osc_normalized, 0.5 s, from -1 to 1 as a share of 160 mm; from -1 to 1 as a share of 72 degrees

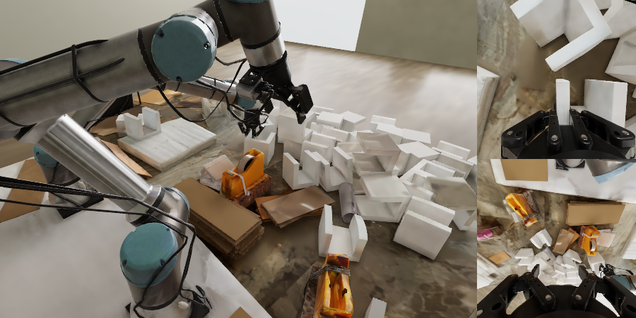R 373 -364 485, 48 -1 -88, -1 100 -2, 87. L 766 91 97, -5 0 -100, 39 -92 -2, 21. Camera -148 -710 754, 61 59 -54, 70 -72 0

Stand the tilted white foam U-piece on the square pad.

[0.000, 0.000, 0.000, 0.000, 0.000, 0.000, -0.99, -0.140, 0.078, 0.287, 0.000, 0.000, 0.000, 1.00]
